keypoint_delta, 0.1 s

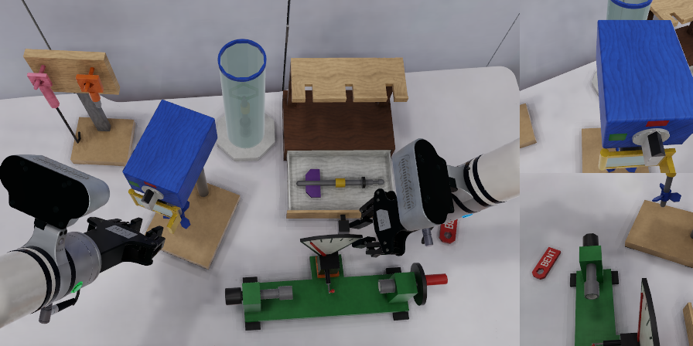R 143 759 234, -54 84 -4, -6 0 100, 21. L -144 669 209, 30 82 48, 91 -10 -40, 23. Camera 914, 0 92 39, 100 0 0

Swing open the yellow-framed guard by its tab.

R500500500500500495500500504 L517496499482508501490503497
